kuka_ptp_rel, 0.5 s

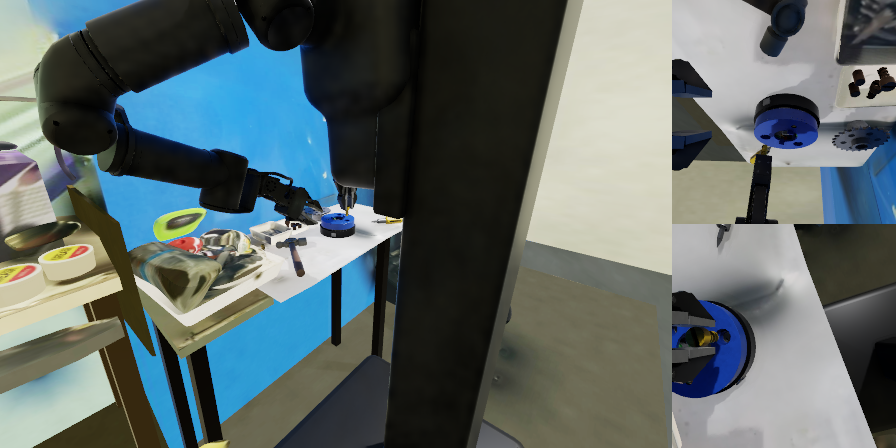R joints 87 -114 -40 -139 37 12 58, 206 -211 104, 0 0 -100, 29 96 1, 18. L joints -52 54 -107 -125 124 5 14, 182 -35 118, -3 -82 -57, -2 -57 82, 29. Camera -402 537 393, 62 -70 -35, -75 -66 0

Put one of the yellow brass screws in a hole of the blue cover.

R: PTP_REL {A1 1.14, A2 -1.07, A3 0.10, A4 1.41, A5 0.23, A6 0.03, A7 -1.24}
R: GRIP(0.0)
L: GRIP(30.3)
